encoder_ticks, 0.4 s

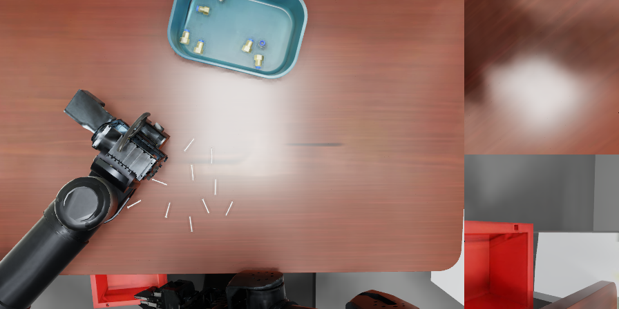R joints 4 -7 91 -53 8 -14 -3, -76 188 -61, -6 87 -49, 100 7 1, 4. L joints 6 29 -37 -104 109 -1 77, 273 142 14, 5 -3 -100, 78 -63 6, 0. Camera 301 -6 855, -7 -1 -100, -1 -100 1
2098,1972,3084,1449,2141,1885,2015,4,2114,2382,1628,859,3285,2039,2929,0

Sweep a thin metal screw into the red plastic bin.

2100,1972,3082,1448,2142,1885,2013,0,2201,2421,1655,794,3280,1979,2906,0
